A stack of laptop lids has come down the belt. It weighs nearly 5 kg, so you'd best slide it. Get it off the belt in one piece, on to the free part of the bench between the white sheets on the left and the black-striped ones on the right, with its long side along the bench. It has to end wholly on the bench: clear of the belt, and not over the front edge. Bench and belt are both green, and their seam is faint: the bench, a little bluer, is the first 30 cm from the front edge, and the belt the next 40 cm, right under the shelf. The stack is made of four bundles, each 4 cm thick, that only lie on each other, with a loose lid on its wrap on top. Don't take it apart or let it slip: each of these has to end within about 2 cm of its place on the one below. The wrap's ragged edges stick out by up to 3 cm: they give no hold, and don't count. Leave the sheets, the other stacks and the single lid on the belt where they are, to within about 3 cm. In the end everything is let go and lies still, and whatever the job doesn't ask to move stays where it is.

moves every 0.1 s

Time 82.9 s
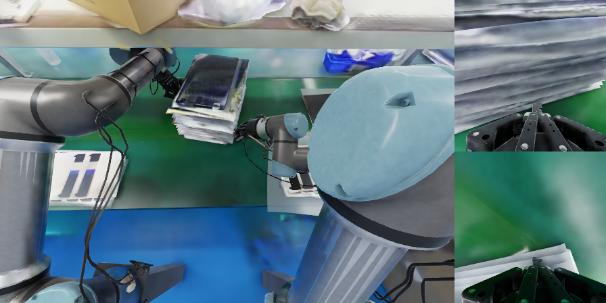C560 R510661363442569543440500420000 L456660406562569461447500415000

R474497498501502500500 L488502510
R473496498501503500500 L488503511
R473496499502503500500 L488503511498501499500
R473496499 L488503511
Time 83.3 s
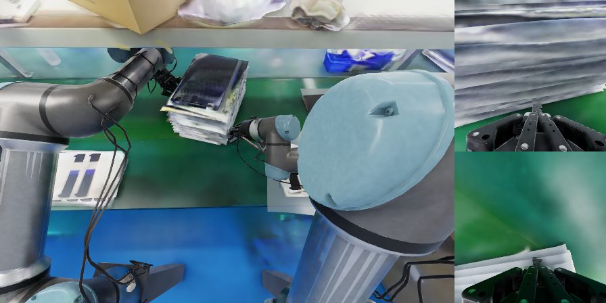C560 R504661362444569545438500422000 L453660409562568461446500416000

R484495504500503502500 L491503508
R495494508497503503500 L494503505
R505492512495503504500 L496503502
R512491515494504505500 L498503501
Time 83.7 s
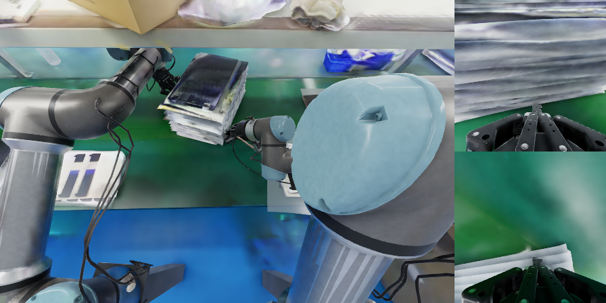C560 R501661362444569545437499423000 L451660410562567460446500416000

R500500500500500500500 L500500500
R500500500 L500500500
R497502497
R497502497
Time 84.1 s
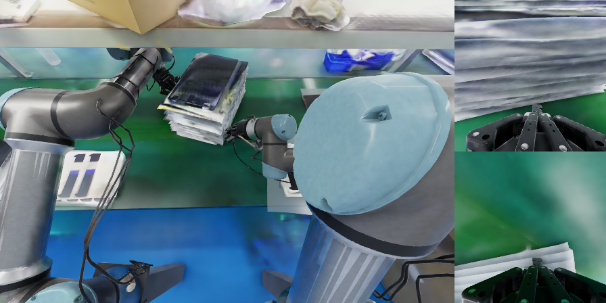C560 R502660362443569545436498423000 L451660411562567459446499416000

R498502498
R498501499
hold
hold
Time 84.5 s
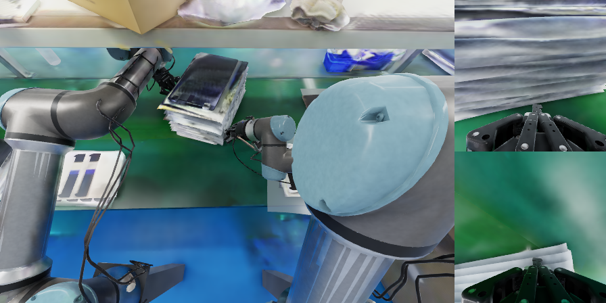C560 R501660362444569545437499423000 L451660410562567459446499416000

hold
hold
L501497500
L501498500
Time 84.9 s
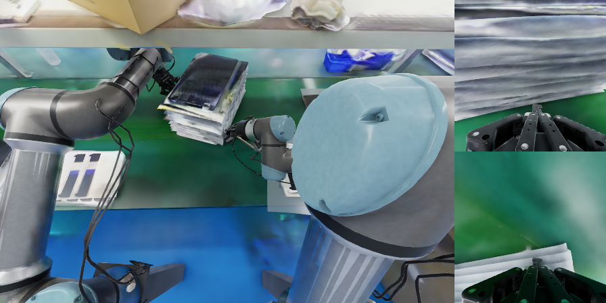C560 R501660362444569545437499423000 L451660410562567459446499416000

hold
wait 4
R506500500
R512500500
R515499500
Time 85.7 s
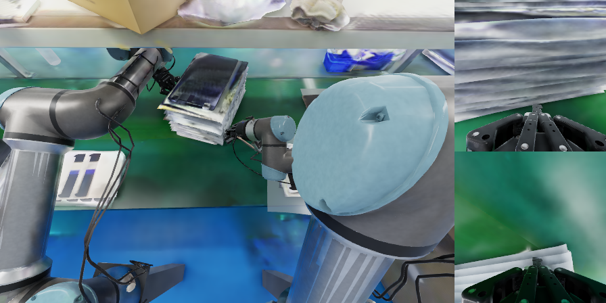C560 R502661362444569545437499423000 L451660410562567460446499416000

R517497505498501502500
R517494509495503503500
R517493513493504505500
R517492517492505505500
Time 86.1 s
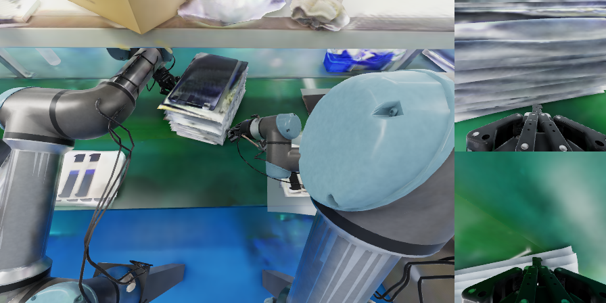C560 R506661363443570544436495424000 L451660410562567460446499416000

R515492517492505506500
R515492518492505506500
R515492519491505506500
R515492520491505506500
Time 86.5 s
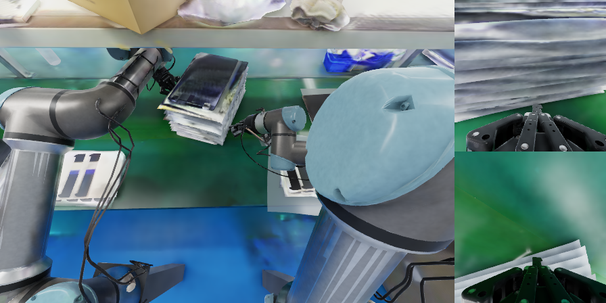C560 R509659367442570541433487427000 L451660410562567460446499416000

R516492520490505506500
R514492518492505505500
R513492518491505505500
R513493519491505505500
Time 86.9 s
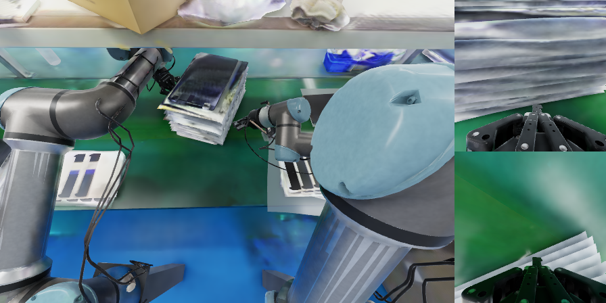C560 R512658371441571538431480430000 L451660410562567459446499416000

R514493520491505506500
R514493521490506506500
R513495518491505505500
R512495518491505505500
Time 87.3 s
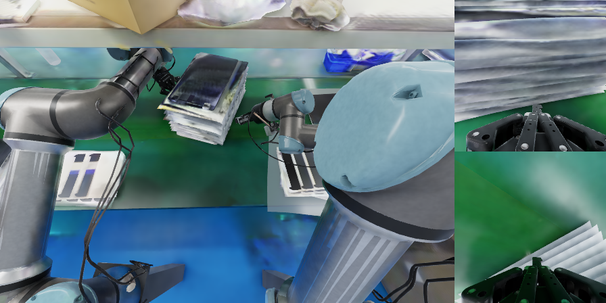C560 R515657376439571535429471435000 L451660410562567459446499416000

R512495519491505505500
R513495520490505506500
R513495521490506506500
R511496518492505505500
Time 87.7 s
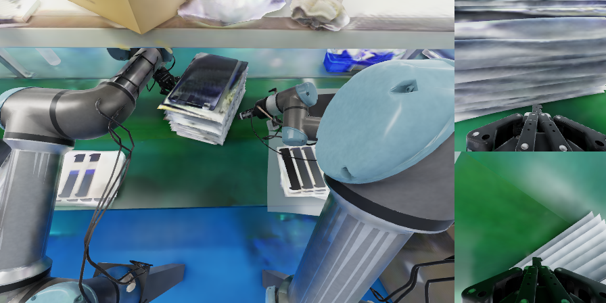C560 R518656380437571532428463441000 L451660410562567459446499416000

R511496518491505505500
R511497519491505505500
R511497520490505505500
R512496522490506506500
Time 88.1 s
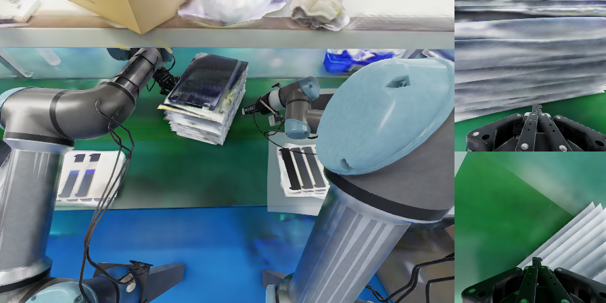C560 R519656384436571529428457446000 L451660410562567459446499416000

R510497518491505505500
R510497519491505505500
R510497520491505505500
R510497521490506505500
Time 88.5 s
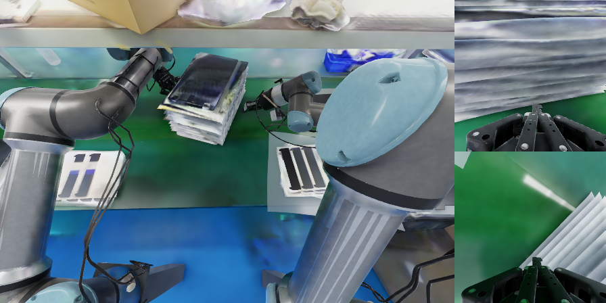C560 R522655389434571526427450453000 L451660410562567459446499416000

R510497523489506505500
R508497518491505504500
R508497519491505505500
R508498519491505505500
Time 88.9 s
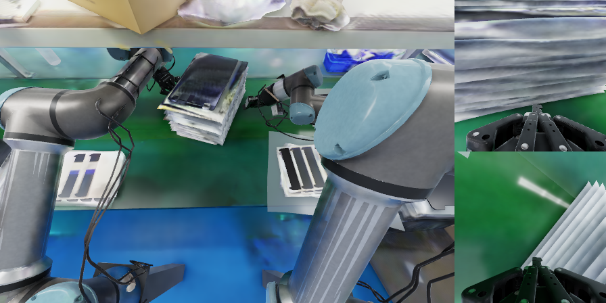C560 R523655393433571523427444460000 L451660410562567459446499416000

R509498521490505505500
R510498523490506505500
R508498518492505504500
R508498519491505504500
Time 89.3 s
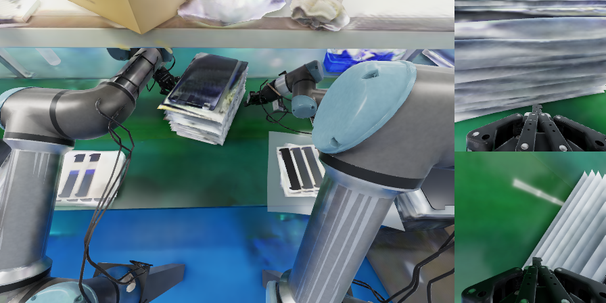C560 R525655398431570520428439468000 L451660410562567459446499416000

R507498519491505505500
R508498521490505505500
R508498523489506506500
R507498519491505505500
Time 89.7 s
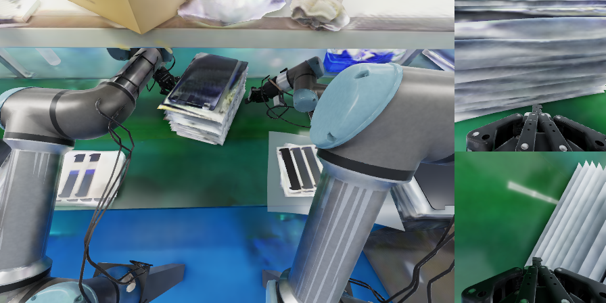C560 R526655403430569517429434476000 L451660410562567459446499416000

R507498520491505505500
R507499520490505504500
R507499522490505505500
R507499523489505505500
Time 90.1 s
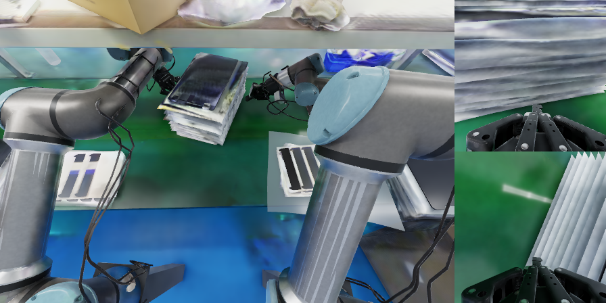C560 R527655407428568515431430484000 L451660410562567459446499416000

R507499524488506505500
R507499525488506505500
R507499525488506505500
R507499525488506505500
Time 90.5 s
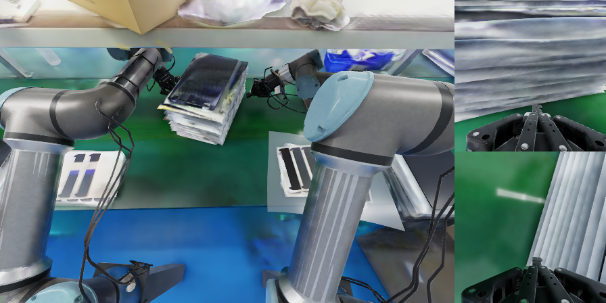C560 R529655413426566511433426494000 L451660410562567459446499416000

R506498520491505504500
R505498520490505504500
R505498520490505505500
R505499522489505505500
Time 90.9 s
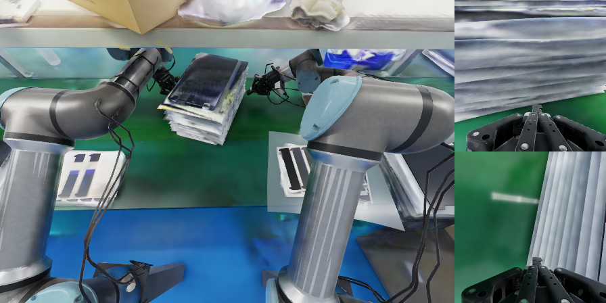C560 R529656417424565509435424501000 L451660410562567459446499416000

R506499523489505505500
R505499518491504504500
R505499517491504504500
R504498516492504504500
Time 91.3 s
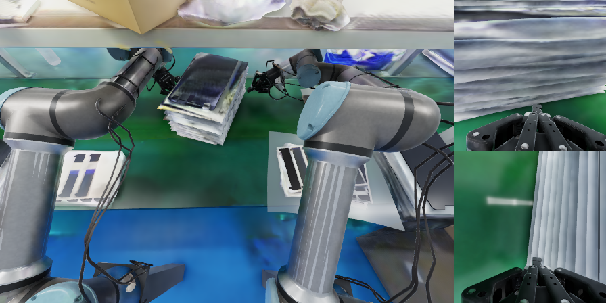C560 R530656422422563506438422510000 L451660410562567459446499416000

R504498516492504503500
R504498516492504503500
R504498516492504503500
R504499515493503503500
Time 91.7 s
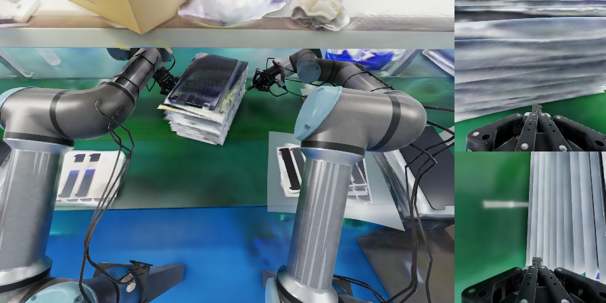C560 R530656426421561504440422518000 L451660410562567459446499416000

R504499513494503503500
R504498512494503503500
R504498511495503502500
R503498510495502502500
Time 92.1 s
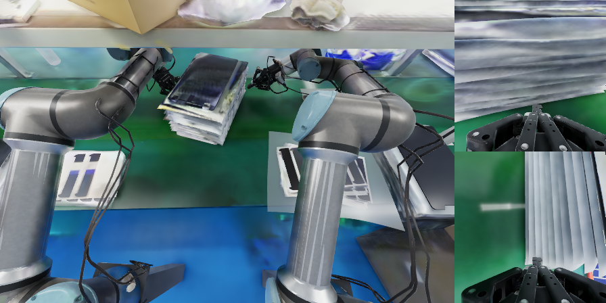C560 R531656429420560503442422522000 L451660410562567459446499416000

R503498509495502502500
R503498508496502502500
R503498508496502502500
R503498507497502502500
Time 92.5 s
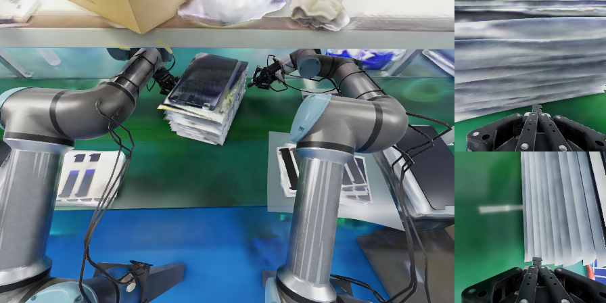C560 R531656431419559502443422526000 L451660410562567459446499416000

R503498507497502502500
R503498506497502501500
R503498506497502501500
R503498505497502501500
